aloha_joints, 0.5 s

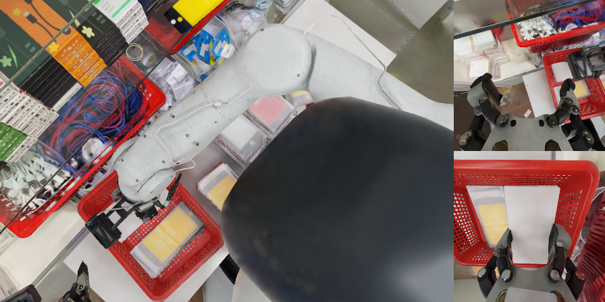R joints 3 -94 -31 -72 0 -7 42, 369 140 76, 3 34 -94, 100 -8 0, 75. L joints 109 -79 -121 -134 51 -29 -60, 359 334 224, 79 -25 -56, -29 -96 1, 120. Camera 169 49 1100, 13 -14 -98, -74 -67 0
[1.903, -1.385, -2.110, -2.331, 0.883, -0.508, -1.050, 1.00, 0.055, -1.646, -0.536, -1.251, 0.002, -0.118, 0.738, 0.62]

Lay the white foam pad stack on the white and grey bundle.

[1.903, -1.385, -2.110, -2.331, 0.883, -0.508, -1.050, 1.00, 0.112, -1.611, -0.496, -1.333, 0.028, -0.094, 0.777, 0.28]
